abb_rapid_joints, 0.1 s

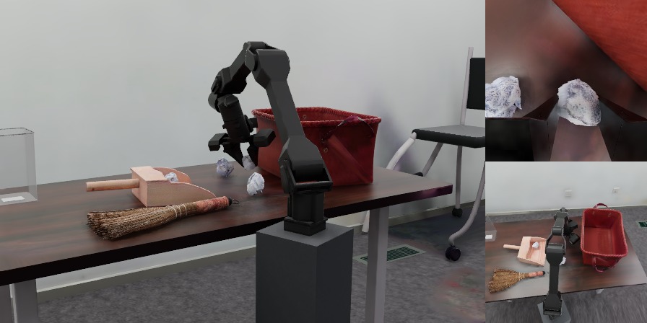R joints -30 130 104 -57 22 47, 372 -286 46, -8 -38 -92, -97 -17 15, 30. Camera -568 901 338, 62 -76 -19, -78 -63 0
MoveAbsJ [-29.9,129.5,104.1,-57.0,21.5,47.4], vmax, fine, tool0;
g_MoveTo 29.9;

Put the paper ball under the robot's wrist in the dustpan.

MoveAbsJ [-29.0,129.3,103.7,-57.5,21.3,49.4], vmax, fine, tool0;
g_MoveTo 0.0;
